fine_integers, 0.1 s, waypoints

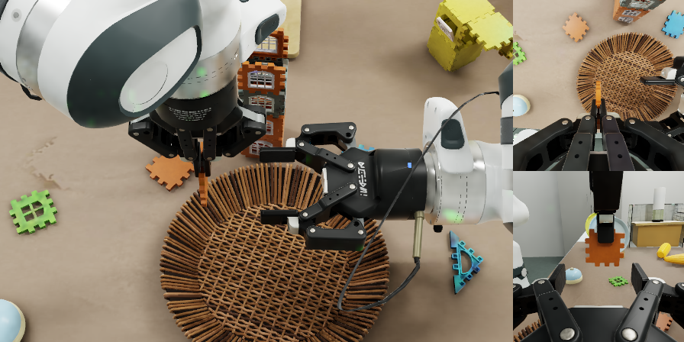R 380 9 176, -5 100 0, 100 5 -2, 72. L 386 72 207, 0 0 -100, 4 -100 0, 6. Camera -7 2 867, 50 2 -86, 4 -100 0
38002,881,17644,-11813,-12169,-11608,7169,38637,7212,20692,-31377,-668,-43,590

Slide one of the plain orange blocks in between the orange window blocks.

36081,-548,18553,-11691,-12281,-11783,7203,38592,7150,20719,-31431,-661,-2,17
